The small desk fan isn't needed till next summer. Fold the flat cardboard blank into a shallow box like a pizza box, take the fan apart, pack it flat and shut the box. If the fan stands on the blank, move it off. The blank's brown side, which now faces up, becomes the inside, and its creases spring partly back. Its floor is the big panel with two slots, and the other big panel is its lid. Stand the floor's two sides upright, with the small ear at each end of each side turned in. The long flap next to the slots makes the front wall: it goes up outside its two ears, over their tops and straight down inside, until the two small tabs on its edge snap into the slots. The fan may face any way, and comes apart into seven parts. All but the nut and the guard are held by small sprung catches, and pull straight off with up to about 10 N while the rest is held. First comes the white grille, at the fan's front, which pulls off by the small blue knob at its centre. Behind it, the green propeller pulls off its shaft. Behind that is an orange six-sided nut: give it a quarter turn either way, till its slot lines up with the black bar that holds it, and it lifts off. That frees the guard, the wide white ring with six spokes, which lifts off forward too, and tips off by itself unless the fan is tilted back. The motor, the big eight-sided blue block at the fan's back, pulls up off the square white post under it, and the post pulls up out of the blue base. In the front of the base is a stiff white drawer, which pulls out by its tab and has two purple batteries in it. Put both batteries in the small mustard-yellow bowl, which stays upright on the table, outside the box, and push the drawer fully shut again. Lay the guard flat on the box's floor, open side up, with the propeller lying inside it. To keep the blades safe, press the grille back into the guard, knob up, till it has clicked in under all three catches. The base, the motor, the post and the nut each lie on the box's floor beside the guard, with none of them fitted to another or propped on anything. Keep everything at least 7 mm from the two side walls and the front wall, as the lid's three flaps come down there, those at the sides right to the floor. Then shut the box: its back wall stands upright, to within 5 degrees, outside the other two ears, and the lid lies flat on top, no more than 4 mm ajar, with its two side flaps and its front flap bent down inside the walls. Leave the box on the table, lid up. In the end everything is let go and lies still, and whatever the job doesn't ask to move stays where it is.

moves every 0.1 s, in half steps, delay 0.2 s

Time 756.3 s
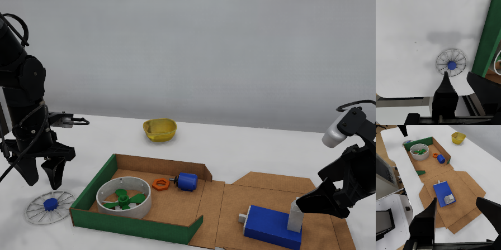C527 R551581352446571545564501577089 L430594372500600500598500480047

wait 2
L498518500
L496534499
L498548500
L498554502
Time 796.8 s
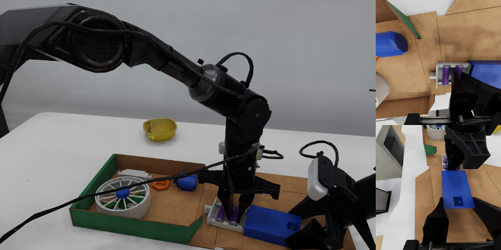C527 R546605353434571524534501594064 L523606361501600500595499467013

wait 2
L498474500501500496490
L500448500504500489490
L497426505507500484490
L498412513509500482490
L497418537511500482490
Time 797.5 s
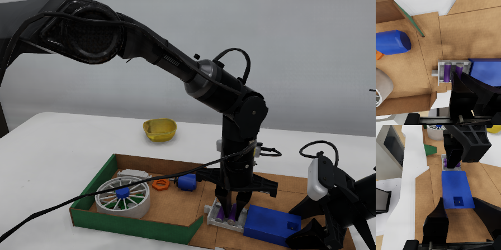C527 R546605353434571524534501594064 L521603361502600501594499467013

L490428555513500483490
L473442583514502489490
L459448604515502491490
L452452617515504493490
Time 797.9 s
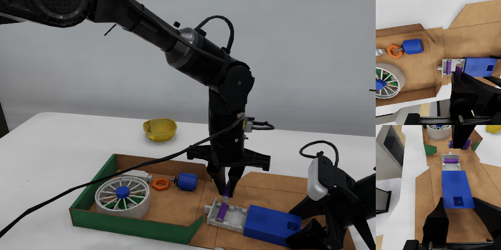C527 R546605353434571524534501594064 L518592366508600506594494467013

L450454620515504493490
L450462622515504493490
L453466625517504493490
L456470627519506492490
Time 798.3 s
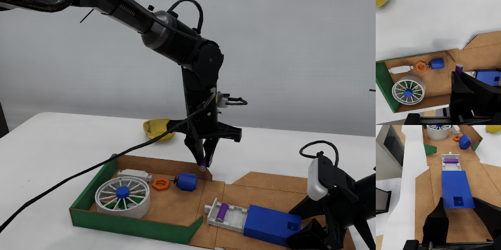C527 R546605353434571524534501594064 L508587384509599511594496466013

L456474627519506492490
L456482627517506493490
L453488625517506495490
L453496625517504495490
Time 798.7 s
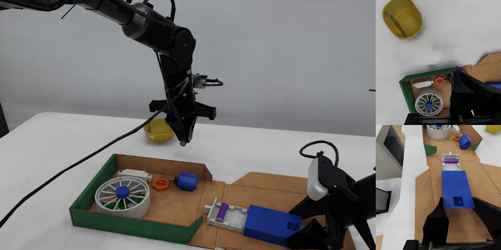C527 R546605353434571524534501594064 L498584403511598519593497464013

L451502626517504495490
L453510623517504493490
L455516623515504493490
L456518621515504493490
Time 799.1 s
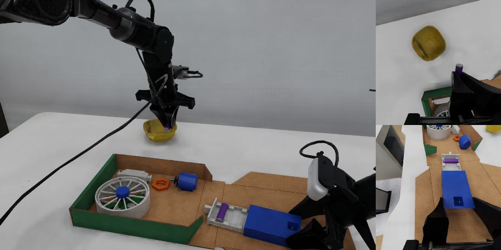C527 R546605353434571524534501594064 L488586423511596526592500462013

L454518621515504493490
L473508579511502494490
L493498538505502495490
L511490512503502495490
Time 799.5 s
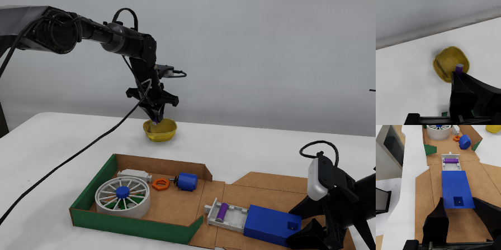C527 R546605353434571524534501594064 L478591442513594532592501460013

L521484504503502493490
L521484502503502493490
L521486502503502493490
L517486505
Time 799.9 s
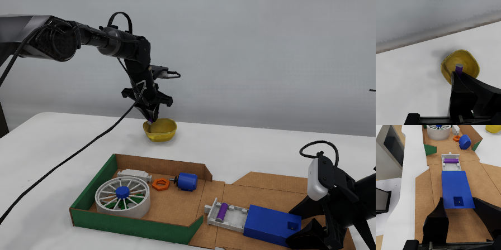C527 R546605353434571524534501594064 L476593445513594533592502460013

L513488506
L507492505
L502496502
hold
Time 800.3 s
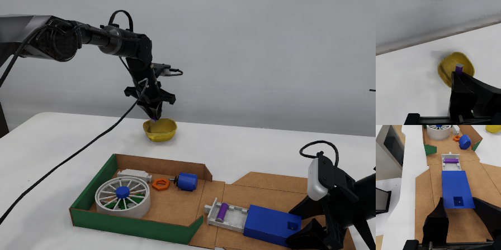C527 R546605353434571524534501594064 L478591446515593534591500459013

hold
L501524506
L504548509
L504556509
L502556508
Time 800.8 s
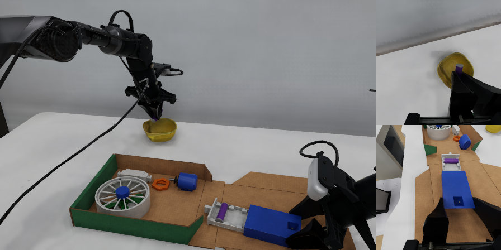C527 R546605353434571524534501594064 L478592446515593534591500459013

L501542506
L502530508
L500522508
L499520506
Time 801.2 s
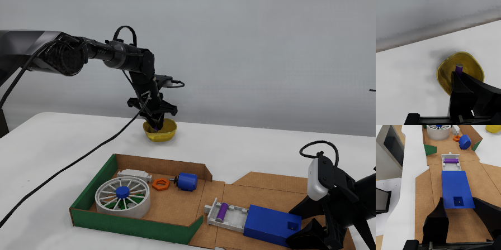C527 R546605353434571524534501594064 L479600447515593533591500459013

L499516504
L499512504
L496508503
L496506503
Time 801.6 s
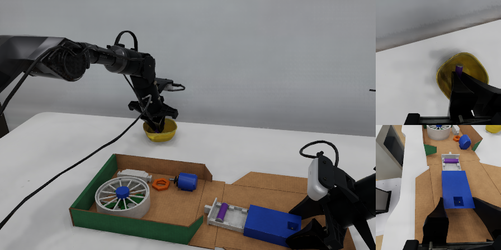C527 R546605353434571524534501594064 L479602447515593534591500459013

L496506501
L496504501
L496504501
L496506501
L498504498
L496504501
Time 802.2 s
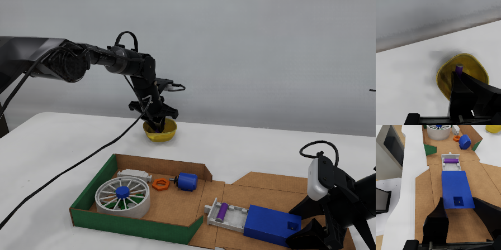C527 R546605353434571524534501594064 L480603448516593534591500459013

L498500500
hold
L498500500500498500514
L498500500500498500514
L498500500500500500510
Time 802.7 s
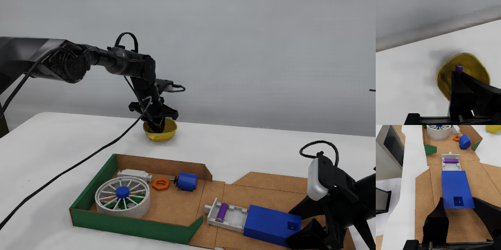C527 R546605353434571524534501594064 L479603448515593534591500459014

hold
hold
hold
hold
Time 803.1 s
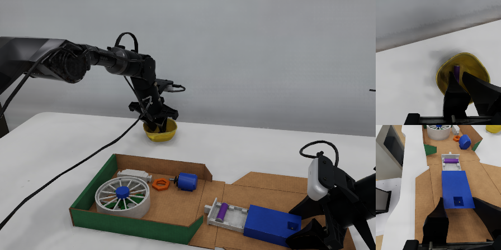C527 R546605353434571524534501594064 L479603448516593534591500459025

hold
L503458493
L504414489
L518404456496498501500
L534410426492498502500
L552436392486498503500
L561458374484498503500
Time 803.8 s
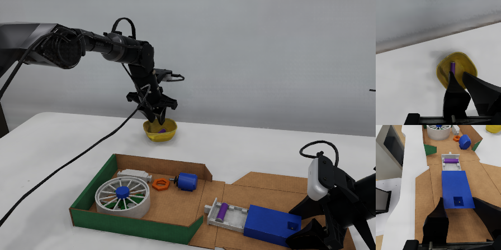C527 R546605353434571524534501594064 L480593445515593533592499460025

L561472366485498505500
L560478368485496505500
L559486372487496505500
L559492372489496504500
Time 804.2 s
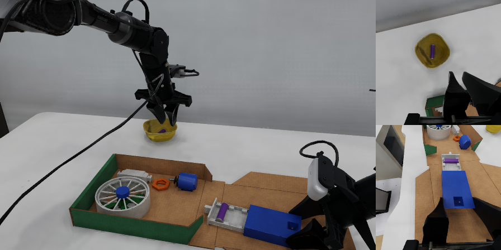C527 R546605353434571524534501594064 L489586424514596525592497461025

L556496369487496505500
L558498370486498503500
L559502372488498502500
L556508371486496503500
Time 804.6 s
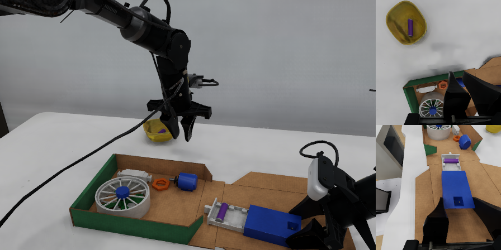C527 R546605353434571524534501594064 L499586403511598517593496463025

L556518371486496503495
L556526371486496503495
L556530371486496503500
L558534370486496503500
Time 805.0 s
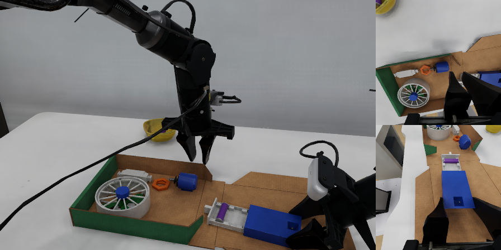C527 R546605353434571524534501594064 L508588382509599510593495464022

L540528413490496502500
L517520452494496503500
L503512483
L497508494
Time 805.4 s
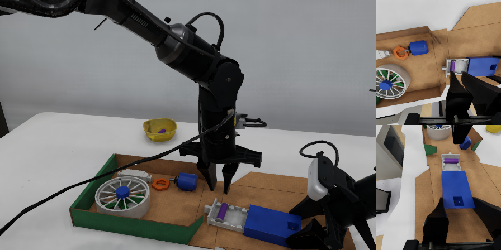C527 R546605353434571524534501594064 L516592365508600505594494465021

L497508496
L497508496
L497506496
L498504498
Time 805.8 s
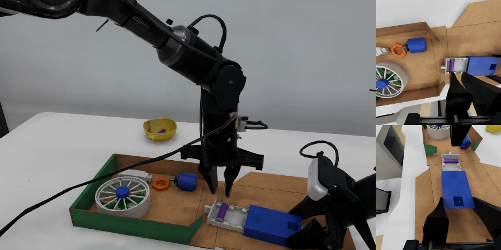C527 R546605353434571524534501594064 L517592364508600505594494467021

hold
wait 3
L501520496495500507500
L501542494491500516500
L503550495491500514500
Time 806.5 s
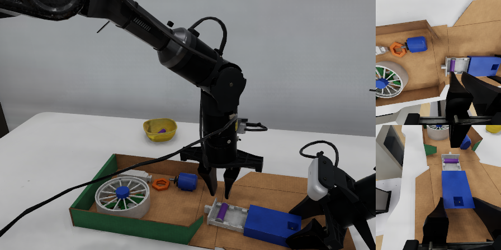C527 R546605353434571524534501594064 L516594364508600504594494467021

L499546496494500511500
L502532498
L506522499
L506518501
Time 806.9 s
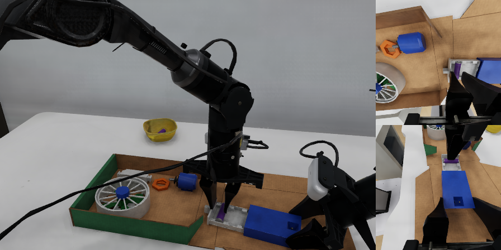C527 R546605353434571524534501594064 L516602363500600501595500467021

L504522499
L504522499
L504522499
L504522499
L500514500
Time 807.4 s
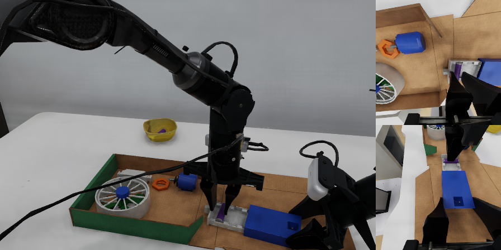C527 R546605353434571524534500594064 L516603363500600500595500468021

hold
hold
hold
L500500502500500498479
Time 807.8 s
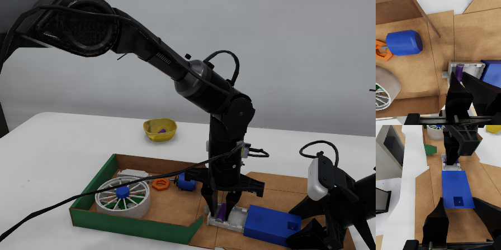C527 R546605353434571524534500594064 L517606363500600500595500468021

L500500502500500498479
L498500500500500500488
L498498500500500500488
L496500501498500500488
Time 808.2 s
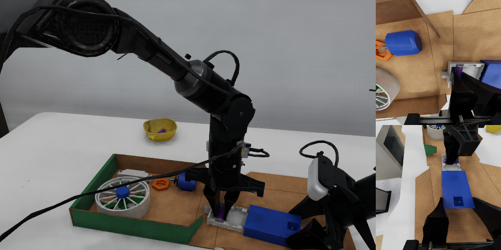C527 R546605353434571524534501594064 L517606363500600500595500468013

hold
hold
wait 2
L500472498503500495490
L500446498506500489490
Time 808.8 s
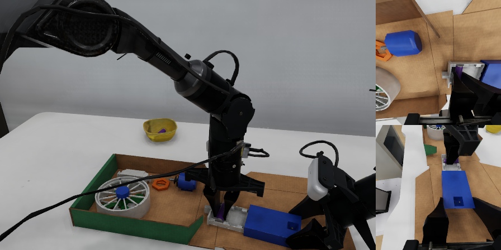C527 R546605353434571524534501594064 L517606363500600500594500467013

L497422507509500484490
L500408518511500482490
L496416544513500483490
L488430565516502487490
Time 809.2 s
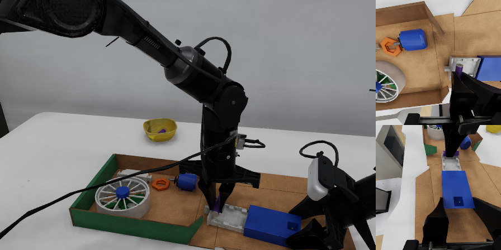C527 R546605353434571523534501594064 L515599363504600502595497468013

L472444595518504490490
L462450618519506494490
L454456631522506496490
L455458635522508496490
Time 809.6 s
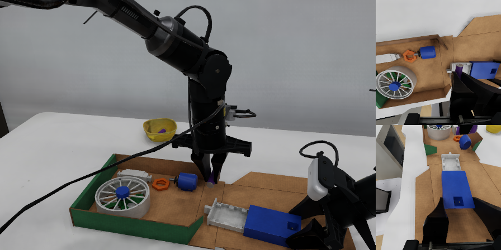C527 R546605353434571523534501594064 L511589373510599508594493467013

L457464637521508494490
L458470639523508493490
L458478639524508495490
L457488637522508496490
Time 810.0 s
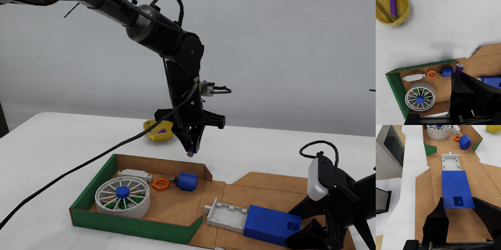C527 R546605353434571523534501594064 L502585394512598516594494465013

L457496637522508498490
L457500637522508498490
L459510634522508496490
L459518632520508496490
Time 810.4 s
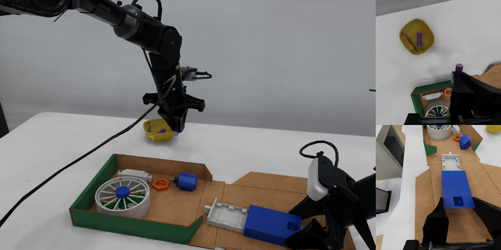C527 R546605353434571523534501594064 L494585416514596525592496462013

L461522632520508496490
L460524630520506496490
L477512588513504495490
L492500542507504496490
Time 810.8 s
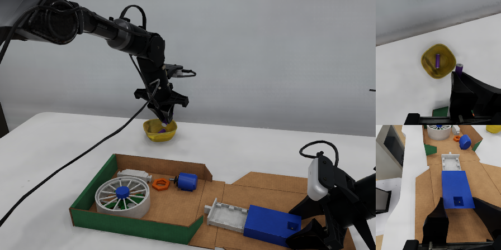C527 R546605353434571523534501594064 L486590438516593534591499458013

L504492511
L517488503
L515488503
L515488503
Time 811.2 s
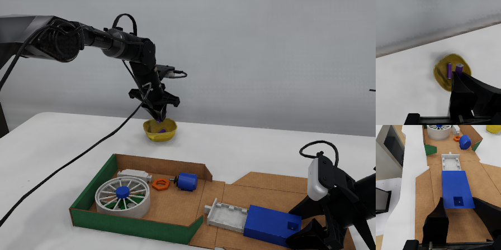C527 R546605353434571523534501594064 L481592446517592536591500458013

L513490502
L510492500
L506496501
L502496502
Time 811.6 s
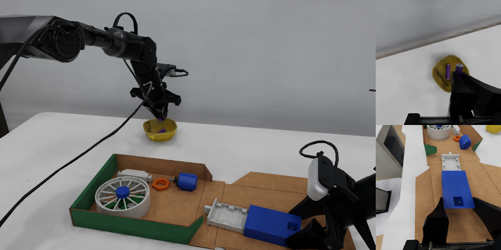C527 R546605353434571523534501594064 L482591446518591537590500457013

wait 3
L500524502
L500546502
L498554502
L498556500
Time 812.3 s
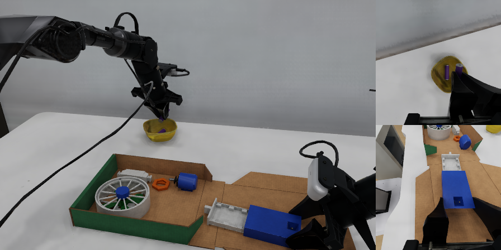C527 R546605353434571523534501594064 L483592446519591538590499457013

L496546501
L496538501
L496532501
L496528503
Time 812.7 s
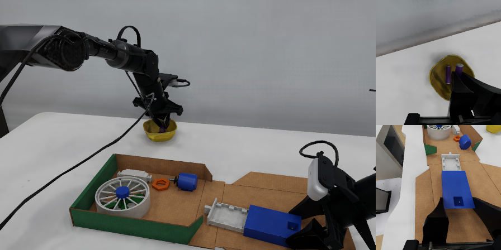C527 R546605353434571523534501594064 L484599446519591537590499456013

L496520501
L494512501
L494508503
L494508501
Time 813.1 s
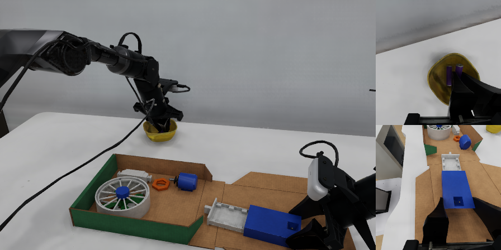C527 R546605353434571523534501594064 L484602446519591537590499456013

L494508501
L494508501
L494508501
L494506499
L496504499
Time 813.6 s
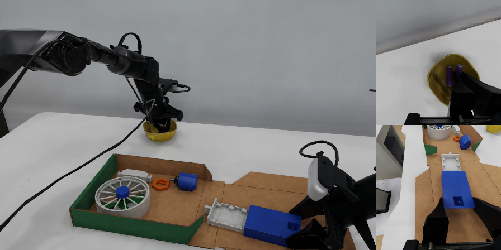C527 R546605353434571523534501594064 L484602446519591538590499456013

hold
hold
hold
L498500500500500500514
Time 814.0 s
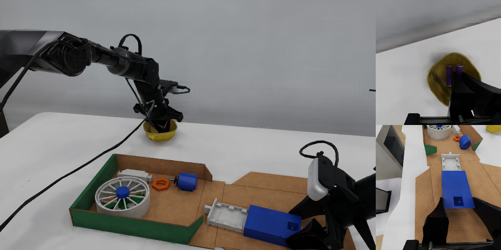C527 R546605353434571523534501594064 L484603446519591537590499456013

L498500500500498500514
L500500500500500500511
hold
hold
hold
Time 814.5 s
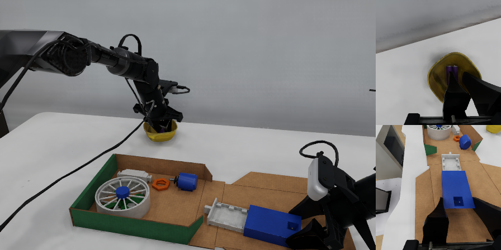C527 R546605353434571523534501594064 L483603446519591537590499456026

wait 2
L501458496
L502416489
L511404451500522502500
L523406418501544504500
L537432387501564504500
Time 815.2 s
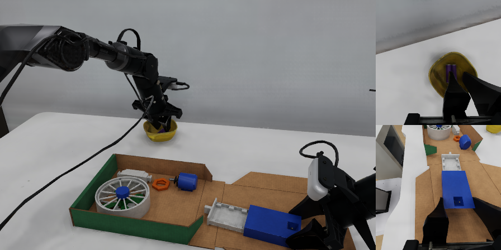C527 R546605353434571523534501594064 L483598445518591537590500456026

L550452370501572504500
L553470363501576504500
L551480364501576504500
L550488362500578502500
